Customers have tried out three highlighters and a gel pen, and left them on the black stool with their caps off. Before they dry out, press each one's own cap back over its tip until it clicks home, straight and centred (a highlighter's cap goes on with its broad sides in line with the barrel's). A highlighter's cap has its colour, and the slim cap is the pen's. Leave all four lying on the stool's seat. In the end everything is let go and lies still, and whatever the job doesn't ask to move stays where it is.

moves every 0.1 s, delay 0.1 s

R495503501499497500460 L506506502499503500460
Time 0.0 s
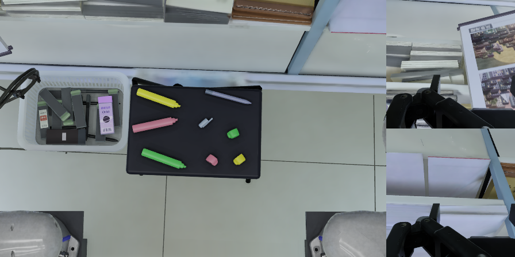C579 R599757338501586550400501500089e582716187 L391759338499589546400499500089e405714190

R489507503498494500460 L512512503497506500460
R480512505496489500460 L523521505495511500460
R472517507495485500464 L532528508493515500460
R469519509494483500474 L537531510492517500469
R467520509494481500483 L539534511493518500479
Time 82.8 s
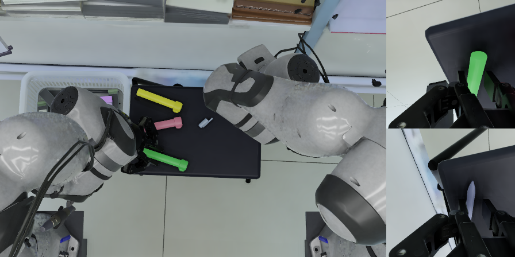C579 R520848334471595508473500404027e561694273 L473849300543589484534500594031e421690265

R499503503
R500502502
hold
hold
hold
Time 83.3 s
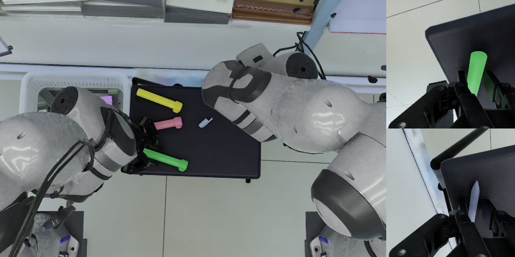C579 R520850335471595508473500404027e559695274 L473849300543589484534500594031e421690265

hold
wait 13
R500499499500500501473
R500499499500500501473
R500500499500500500477
R500500499500500500486
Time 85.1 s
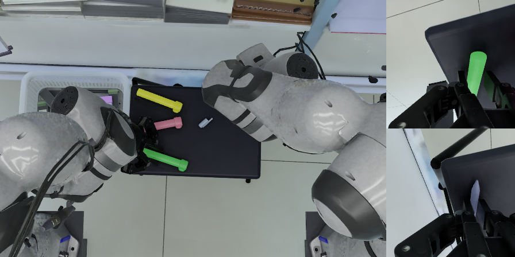C579 R520849335470595508473500404011e560695274 L473849300543589484535500594031e421690265

R500500499500500500492
R500500499500500500492
R500500499500500500492
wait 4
R500492500 L500493500
R500485500 L500485500
R505476502499498498492 L506477504501497502500
R511469503499498496492 L511471508502494503500
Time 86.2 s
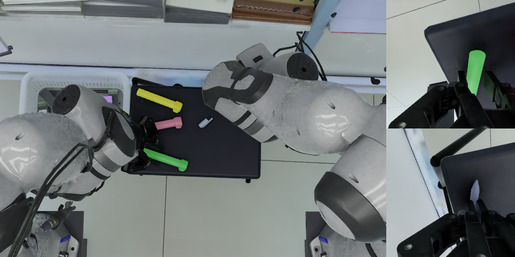C579 R519848335470595508474500403008e561694273 L473848301542589484535501594031e420690264

R521469506497496493492 L521472513503490506500
R529470505496494491492 L529476516503486508500
R528477501495494492492 L529483514503487508500
R534483503494493490492 L533492517502484510500
R540488505494491487492 L534499521502481511500
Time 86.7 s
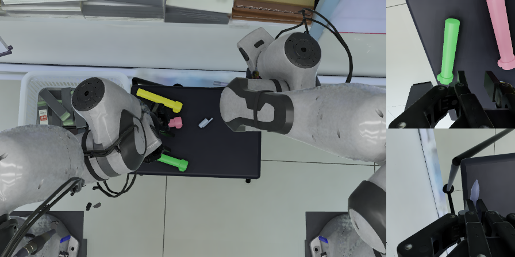C579 R525838339478597507483503402008e571690267 L480839307536593491524500597031e416689259

R545491509494490484492 L535504523501479512500
R547492512495490483492 L536508523500478513500
R538493512496493486492 L533510522499477512500
R530495511496495488492 L530511522499476511500
R521497507496499492492 L525511521498476510500
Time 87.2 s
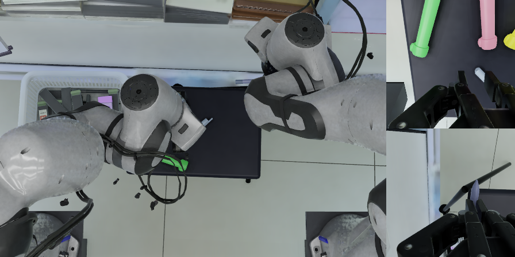C579 R538834343494600503499502400008e578689265 L494837315522598502498499600031e423690263

R515499504497501494492 L520510518497477509500
R512500503497502495492 L512509512496483507500
R511501502497502495492 L509508509496483507500
R511501503497502496492 L506507508496482507500
R511500503498502496492 L503506506496486506500
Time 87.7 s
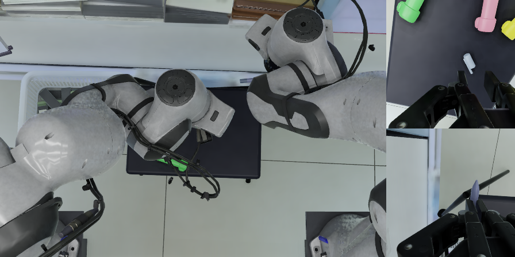C579 R540833344496600502502502400008e578689265 L501839320515599505475499597031e429693267

R509500504498502497492 L502505505497485506500
R506501503499502497492 L500505504497483505500
R503502502 L498505502497480505500
R501503501 L495505500497479504500
R500503500 L492505498497480504500
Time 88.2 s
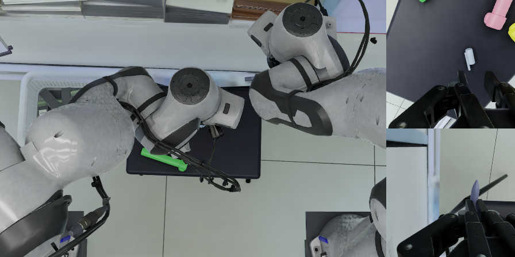C579 R543833344500600500500500400008e579689265 L503839322510599506453499588031e432694268

R499503500 L489505497497481503500
R499502500 L489504497498484503500
L487504496498488502500
L487503495499490502500
L488503496499494502500
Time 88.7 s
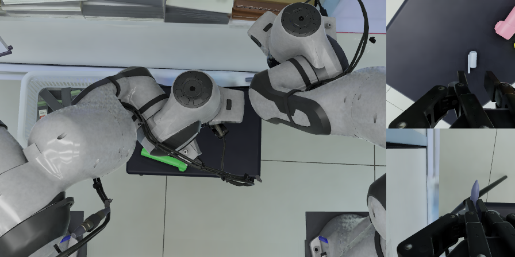C579 R543834344501600500499500400008e578689266 L502840321508599507436500577031e433694267

L490501497499496502500
L491500499
L491500499
L491500499
L492500499
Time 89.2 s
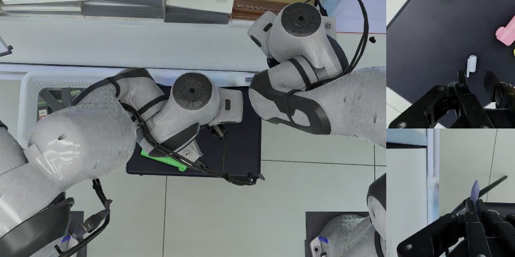C579 R543834344501600500499500400008e578689266 L501841320507600507433500574031e433694267

L495499498
L497498498
L498498498
L499498499
hold
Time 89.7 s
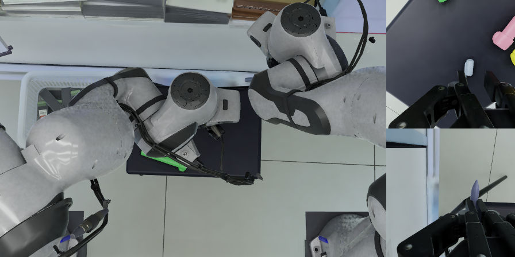C579 R543834344501600500500500400008e578689266 L500841320506600506432500574031e432694267

hold
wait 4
L500507500
L500512500
L500518500
L502520501
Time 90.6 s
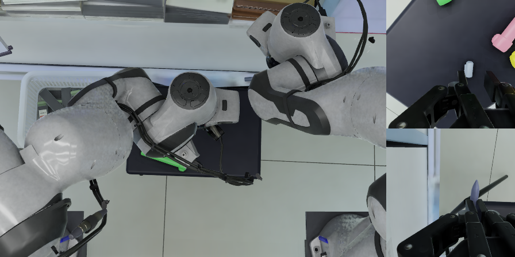C579 R542833345500600500500500400008e578689266 L499841320506600505432500574031e432694267

L504519502
L505518502
L506517502
L507515502
L507515502
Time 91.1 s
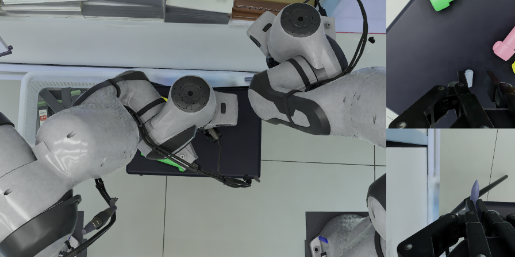C579 R542834344501600500500500400008e578689266 L498846319504600505432499574031e435696268

L507514503
L507513503
L507512504
L507510504500500497500
L508508504500501497500
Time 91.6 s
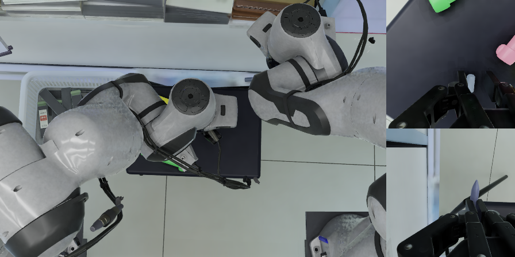C579 R542834344501600500500500400008e578689266 L498849319504600506432498574031e437697269

L508507504500501497500
L508506504
L508506504
L506506503
L505505503
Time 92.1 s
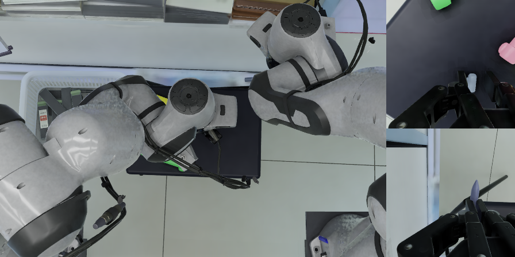C579 R542834344501600500500500400008e578689266 L498850319506600505433500574031e438697270

L503503502
L502500501
hold
hold
hold
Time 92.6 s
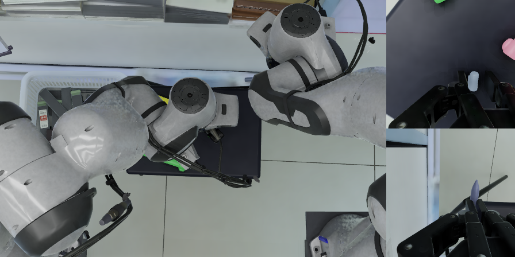C579 R542834344500600500500500400008e578689266 L500851320506600506433500574031e440698271

L499499499
L499499499
L499499499
L499499499
L499499499
L499499499
L499499499
L499499499
L499499499
L499499499
L499499499
L499499499
L499499499
L499499499500500500470
L499499499500500500470
L498499499500500500473
L498500499500500500483
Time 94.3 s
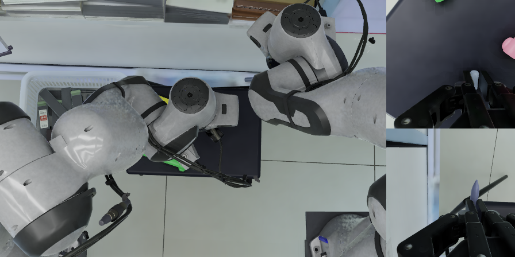C579 R542834344500600500500500400008e578689266 L500850320507600506433500574013e439698271

L499500499500500500492
L500500500500500500492
L500500500500500500492
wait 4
L500492500
L500485500
L497477502500503500492
L493471504501506500492
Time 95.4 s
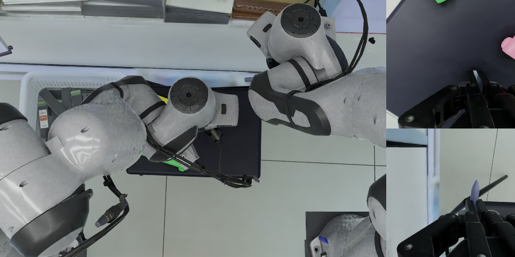C579 R542834344500600500500500400008e578689266 L500849320507600506433501574008e438697270

R493499499500499502492 L485470511502513499492
R485499497500498504492 L478471516502519499492
R471497493500496507492 L474479519502522499492
R460497490500493509492 L474486518502522498492
R459497489500492509492 L480492513501519498492
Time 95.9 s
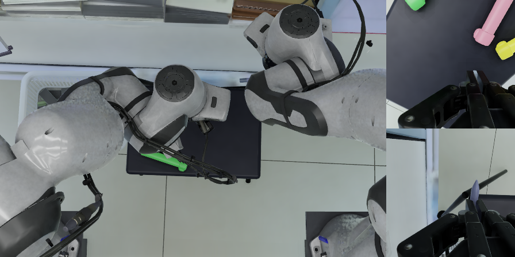C579 R538833343497600500500500400008e578689266 L495839325511599507447500585008e429693268

R459497489500492509492 L484496509501518498492
R463498491500493509492 L488497508501516498492
R467498493501494508492 L490498508501514498492
R471498495501494506492 L491498508501512498492
R477499497501495505492 L493498507501510498492
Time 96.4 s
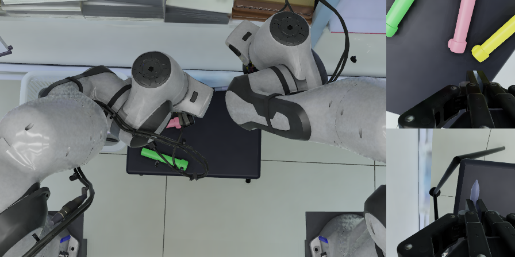C579 R524832338486599498506499400008e576689264 L489838328514599505465500594008e425692267

R481500499501495504492 L494498508501510498492
R483500500500496503492 L494498508501511498492
R485500501500496503492 L494498509501511498492
R485501502500496502492 L494498509500511498492
R486501502501497502492 L496498507500509498492
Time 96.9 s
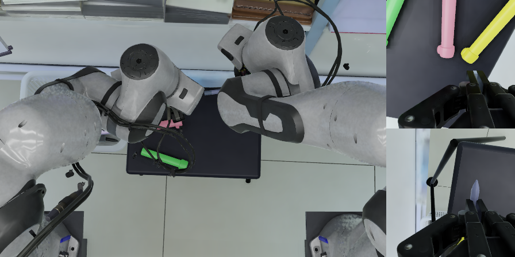C579 R519831336482598498509499400008e575689264 L487837331517598504478500598008e424692268

R488502503501497501492 L497498506500508499492
R489503503 L499498506499508499492
R491503504 L502498504499506499492
R492503505 L504498503499504499492
R493503505 L505498503
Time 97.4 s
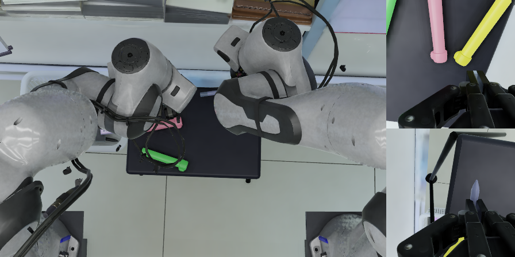C579 R517831336481598498510500400008e575689264 L485836333519598503487499599008e423691268

R494503505 L505499502
R494504505 L504499503
R494504505 L504500503
R495504504 L503500503
R497505504 L503500503
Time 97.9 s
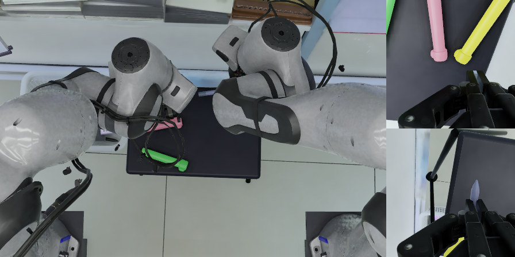C579 R516830336481598498510500401008e575689264 L485836333520598503488499599008e423691268

R499504503 L502501502
R501503503 L501502502
R502501502 L501503501
R502499501 L500503501
R502498500 L500503500
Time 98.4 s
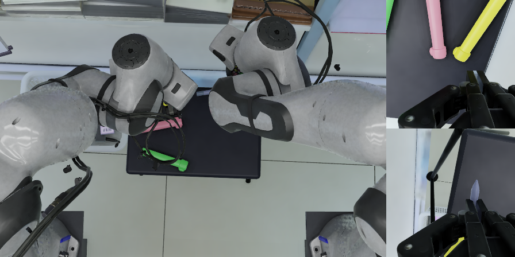C579 R515832337481598498512500401008e572690266 L486835334520598502489500599008e423691268

R501498499 L500502500
R501498499
R500498499
R500498499
R500498498
R500498499
R500498499
R501498499
R501498499
R501498499
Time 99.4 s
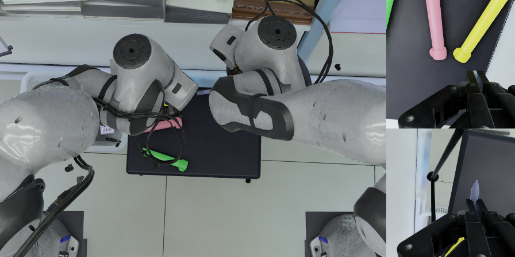C579 R515832337481598498512500401008e573690266 L486836334520598502489500599008e423692269

R501499498
R501500498
R501501497
R501501497
R501501497
R501500498
hold
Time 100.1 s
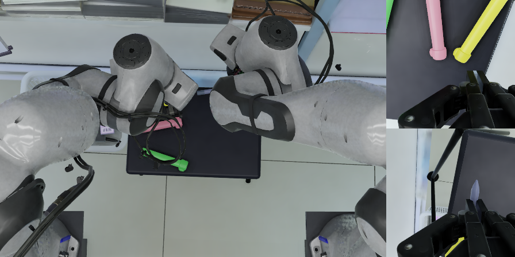C579 R515832337481598498512500401008e573690265 L486836334520598502489500599008e423692269

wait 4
R500500500 L501500500
R499500500
R498500500 L502500500
R497500500 L503500500
R497500500 L503500500
R497500500 L504500500
R497500500 L504500500
R497500500 L504500501
R497500501 L503500501
R498500501 L503500501
R498500501 L503500500
R498500501 L502500500
R498500501 L502501500
R498500501
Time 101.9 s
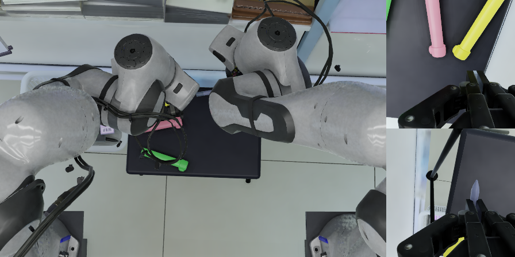C579 R515831336481598498512500401008e573690265 L487836334520598503489500599008e423692269

R498501501
hold
hold
hold
hold
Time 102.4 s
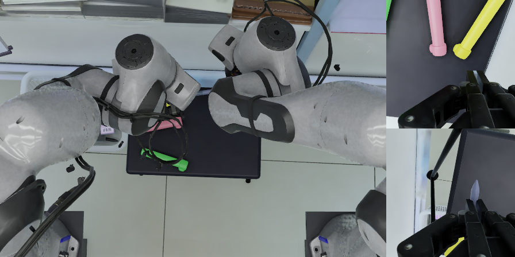C579 R514831336481598498511500401008e573690265 L487836334520598502488500599008e424692269

hold
hold
R501502501
hold
hold
hold
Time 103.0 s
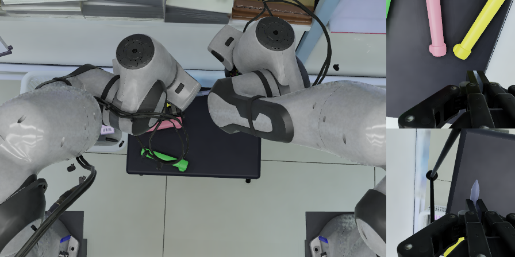C579 R514832336481598498512500401008e573690265 L488836334520598502488500599008e424692269

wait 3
R501499501
L500499500
R500499501
L501499500
hold
R499500501
L502499500
R498500500
L502500500
R498501499 L502500499
R498501499 L502500499
R497501499 L503500499
R494501499 L506500499
R490502499 L509500499
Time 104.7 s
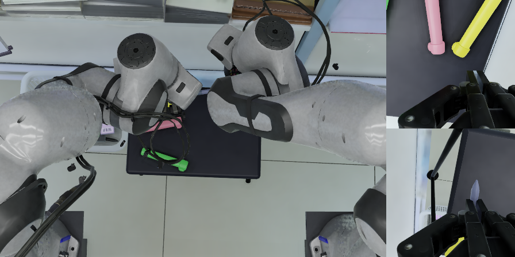C579 R514831337481598498512500401008e572690265 L488835334520598503488499599008e424692269

R486503498 L513500500
R482503498 L517500501
R478504497 L521499501
R472503497 L528496502
R472501497 L527495502
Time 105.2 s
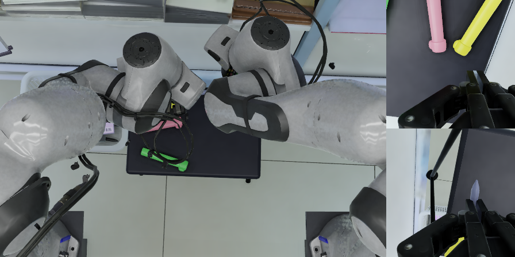C579 R512832337482598498511500401008e571690266 L490836334518598502488500599008e425692270

R474500497 L525494502
R475498497 L525492502
R474497497 L525491502501501497492
R474496497 L525490502501501497492
R474496497 L525490502501501497492
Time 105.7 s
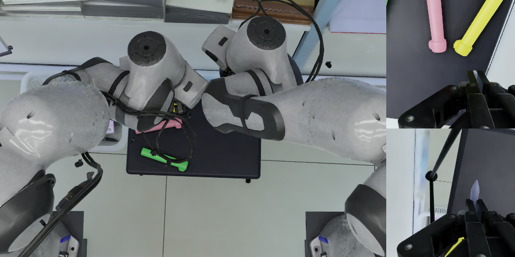C579 R512834337483598497511499401008e570691267 L490837334517599501488501599008e426693271

R481495498 L518490501502501497492
R486494498 L513491501502501497492
R490494498 L509491501502501497492
R493493499 L506492500502501497492
R496493499 L503492500502501497492
R499493499 L500492500502501497492
R500493499 L499493500502501497492
R503492499 L496493499502501497492
R506493499 L493494499502501497492
R506493499 L493495498502501497492
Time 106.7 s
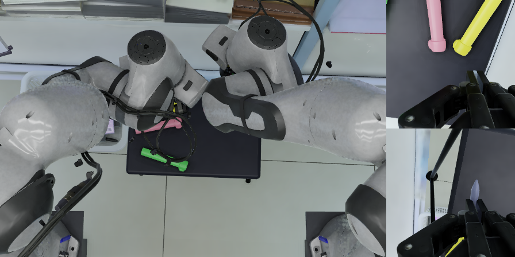C579 R512833337482598497511499401008e570691267 L490837334517599501488501599008e426693271

R506494498 L493496497502501497492
R506495498 L493496497
R507495498 L493497497
R507496498 L494497497
R507496497 L494498496
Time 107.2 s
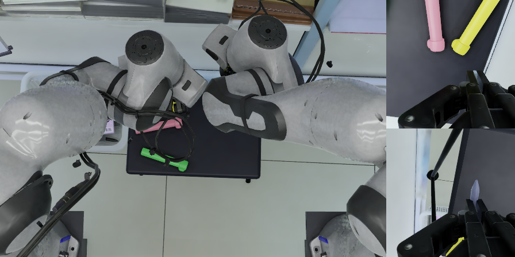C579 R512833337482598498511500401008e570690267 L490836335518598502488501599008e425693270

R507496497 L494498496
R506498497 L494499496
R506499497 L493501497
R505501498 L493503498
R505502499 L493504498
